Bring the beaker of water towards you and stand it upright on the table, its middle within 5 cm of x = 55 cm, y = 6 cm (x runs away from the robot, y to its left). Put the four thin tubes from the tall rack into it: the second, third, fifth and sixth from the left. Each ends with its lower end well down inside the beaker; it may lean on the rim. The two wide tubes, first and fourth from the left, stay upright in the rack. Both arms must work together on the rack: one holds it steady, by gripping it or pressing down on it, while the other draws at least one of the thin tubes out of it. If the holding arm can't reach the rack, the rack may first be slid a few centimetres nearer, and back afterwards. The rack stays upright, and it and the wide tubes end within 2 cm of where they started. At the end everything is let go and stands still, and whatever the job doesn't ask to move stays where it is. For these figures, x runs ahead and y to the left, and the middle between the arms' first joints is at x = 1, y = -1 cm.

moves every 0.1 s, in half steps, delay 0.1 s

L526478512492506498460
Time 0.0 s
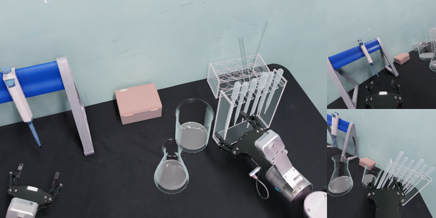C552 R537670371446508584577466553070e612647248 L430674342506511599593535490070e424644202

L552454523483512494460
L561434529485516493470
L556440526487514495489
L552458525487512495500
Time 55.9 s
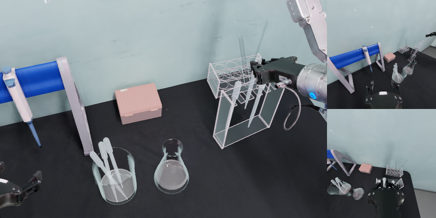C552 R545625377462552577590501544009e630598274 L433645327523550583596499473068e395598198

R521450470e521494476
R508482491
hold
hold
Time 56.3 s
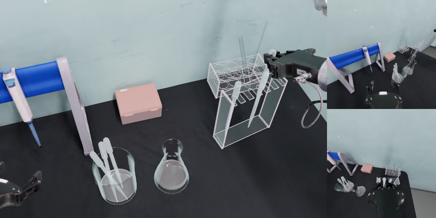C552 R548617372462550577590500544009e633596271 L433645327523550583596499473068e395598198

hold
R471506494496496497500
R441508488495492495500
R421504486495490497500
R451502492496494497500
R450502494495494497500
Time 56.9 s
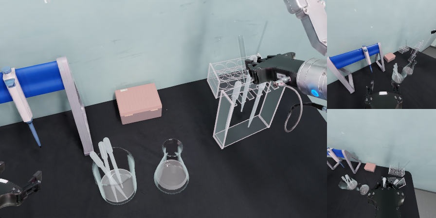C552 R537619369459555573587499549009e627597277 L433645327523550583596499473068e395598198

R438504491493494494500
R421504486493490496500
R447502491496494497500
R450502494496496497500
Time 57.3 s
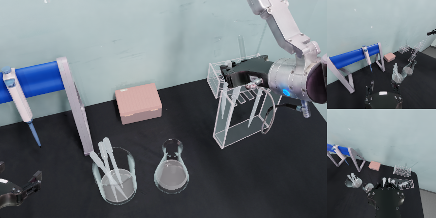C552 R526620367458559569585499552009e619598283 L433645327523550583596499473068e395598198

R437504491493492494500
R421504486493490494500
R447500491496494497500
R447504491495494497500
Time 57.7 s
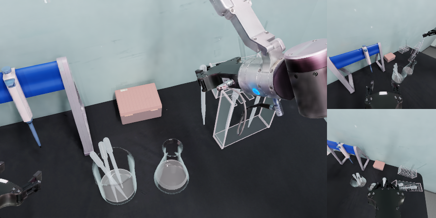C552 R513621365457564564582499557009e610598289 L433645327523550583596499473068e395598198

R440506492493494496500
R423504486493490496500
R449502491496494497500
R449502491495494495500
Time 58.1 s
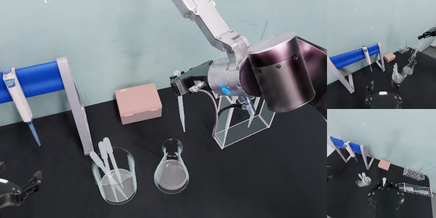C552 R502622363455568559579500561009e600597293 L433645327523550583596499473068e395598198

R438506491493494494500
R423504486493492494500
R449504491495494497500e459472512
R449506491498496498500e461472508
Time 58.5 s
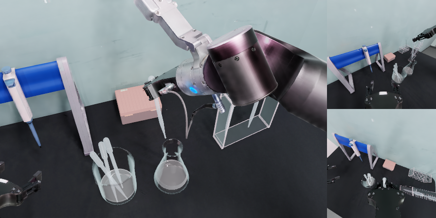C552 R490624360455572552576501565009e589595296 L433645327523550583596499473068e395598198

R444508494499498496500
R426512484496496497500
R449506491
R457508493
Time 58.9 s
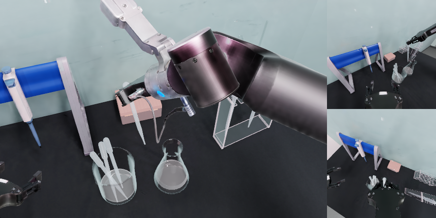C552 R480626358456574551575500566009e581592297 L433645327523550583596499473068e395598198

R452512494
R445522489e455494499
R447528489e458498497
R465538491
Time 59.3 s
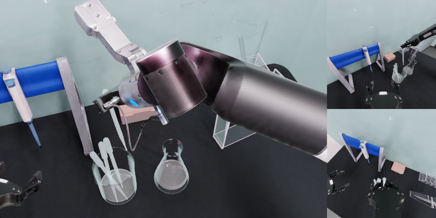C552 R469630357456574551576500565009e573593297 L433645327523550583596499473068e395598198

R475548491
R493568492
R504574491
R510578490
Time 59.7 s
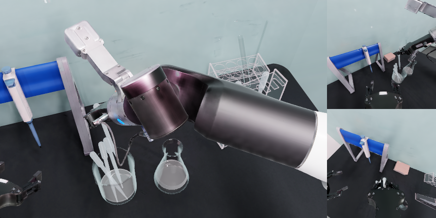C552 R466641355455573551576500566009e570596297 L433645327523550583596499473068e395598198

R509554494
R509548494
R509548496
R511552494
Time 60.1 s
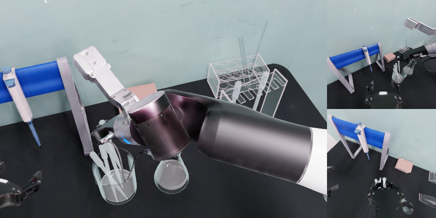C552 R468652354456573551576500566009e572601296 L433645327523550583596499473068e395598198

R507542495
R505532497
R504528499
R504518501
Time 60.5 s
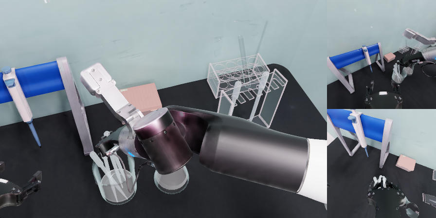C552 R469659353455574551575500566009e573604295 L433645327523550583596499473068e395598198

R506514501
R506514501
R504516499
R502516498
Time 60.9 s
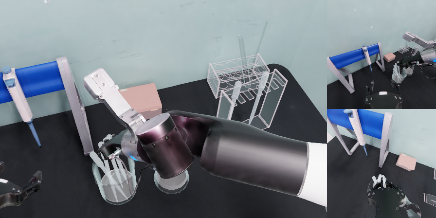C552 R470662353456574551576500565009e574606295 L433645327523550583596499473068e395598198

R502514498
R504510501500500500508
R504506501500500500508e503512496
R502502502500500500506e501512496
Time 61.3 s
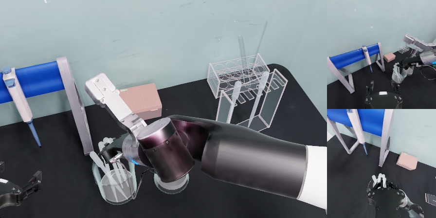C552 R470664353456574551575500566015e574607295 L433645327523550583596499473068e395598198

hold
hold
hold
hold
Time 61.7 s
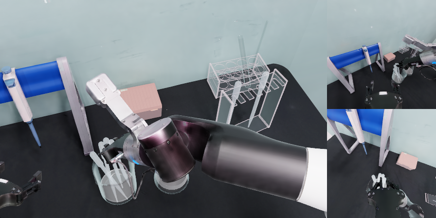C552 R470664353456574551575500566016e574608295 L433645327523550583596499473068e395598198

R503470496
R506440491
R519416479502500500540
R534412466502500500540
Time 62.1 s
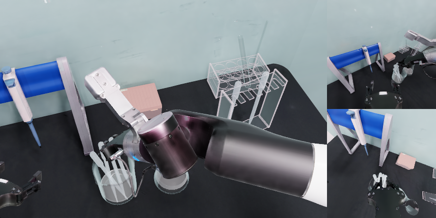C552 R472655350456574551576500565027e578605295 L433645327523550583596499473068e395598198

R540412457502498502540
R542414456502498502524
R526448475502500500512
R507480495
